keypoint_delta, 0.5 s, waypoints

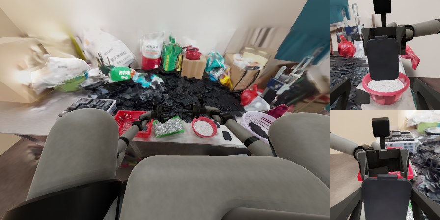R 124 437 423, -100 5 6, 6 5 100, 54. L 41 465 424, 98 -19 -2, -2 0 -100, 75. Base. Camera 677, 0 72 70, 100 0 0

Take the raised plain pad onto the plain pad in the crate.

R482498509503490501496482480 L515504501496485494496484503 B500500500
